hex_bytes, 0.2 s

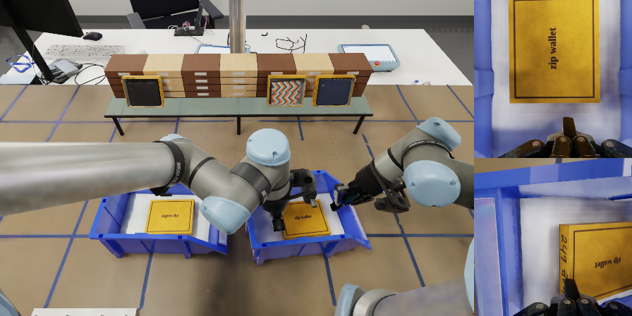R 269 664 357, -45 89 -5, -89 -45 -10, 0. L 103 663 317, 16 99 1, 11 0 -99, 0. Camera 759, 0 78 62, 100 0 0

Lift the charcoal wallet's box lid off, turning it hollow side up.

8027FC7F7800800800FFE806805801800800800FFE
